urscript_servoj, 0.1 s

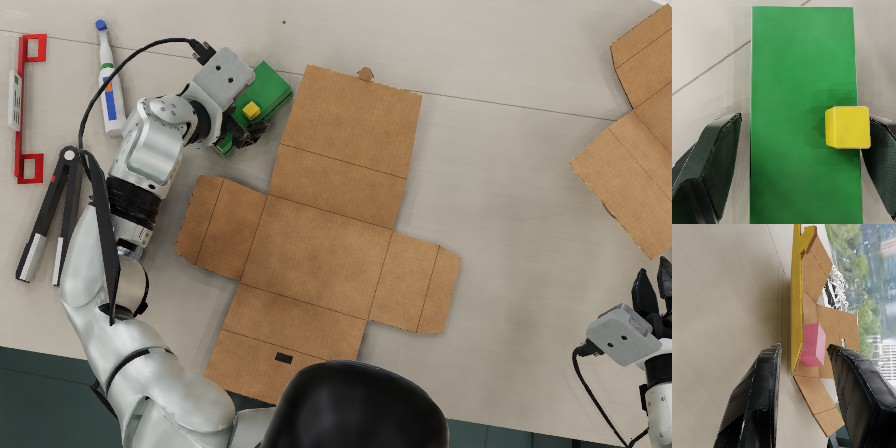R joints 8 -66 -3 -13 -4 -5 10, 311 -258 91, 91 23 -35, 41 -29 86, 28. L joints -45 57 -19 22 -28 50 -38, 370 247 15, 57 -28 -77, -44 -90 0, 64. Camera 77 26 922, 21 7 -98, 33 -95 0
servoj([0.1402, -1.1540, -0.0478, -0.2221, -0.0694, -0.0824, 0.1732]) # right
rq_move(169) # right
servoj([-0.7868, 0.9967, -0.3374, 0.3888, -0.4898, 0.8791, -0.6610]) # left
rq_move(54) # left

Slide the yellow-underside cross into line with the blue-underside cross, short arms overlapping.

rq_move(167) # right
servoj([-0.7892, 1.0035, -0.3389, 0.3853, -0.4931, 0.8872, -0.6707]) # left
rq_move(52) # left
